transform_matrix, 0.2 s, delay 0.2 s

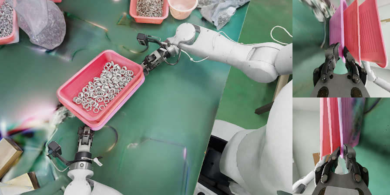R 501 -113 87, 47 84 -28, -6 -29 -96, 8. L 559 196 88, 53 -78 -34, -7 -44 90, 10. Camera 299 188 793, 15 -28 -95, -88 -48 0
right matrix: 0.880 -0.058 0.472 0.501 -0.467 -0.288 0.836 -0.113 0.087 -0.956 -0.280 0.087; gripper: 0.008
left matrix: 0.846 -0.071 0.529 0.559 0.450 -0.438 -0.778 0.196 0.287 0.896 -0.339 0.088; gripper: 0.010

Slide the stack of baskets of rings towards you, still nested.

right matrix: 0.879 -0.058 0.472 0.498 -0.468 -0.289 0.835 -0.110 0.088 -0.956 -0.281 0.091; gripper: 0.000
left matrix: 0.861 -0.073 0.503 0.553 0.428 -0.430 -0.795 0.189 0.275 0.900 -0.339 0.095; gripper: 0.000
